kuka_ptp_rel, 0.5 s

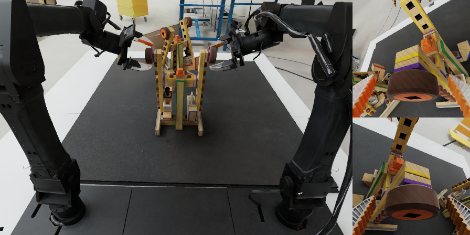R joints 8 104 94 -50 -58 -85, 409 -114 302, 23 87 -44, 90 -1 45, 82. L joints -3 96 85 -37 58 83, 399 111 311, 28 -87 -40, -83 0 -56, 81. Camera -218 11 557, 77 0 -64, 1 -100 1

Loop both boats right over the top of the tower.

R: PTP_REL {A1 0.05, A2 0.28, A3 0.17, A4 -0.22, A5 0.06, A6 0.06}
R: GRIP(81.1)
L: PTP_REL {A1 -0.06, A2 0.19, A3 -0.16, A4 0.43, A5 -0.04, A6 -0.09}
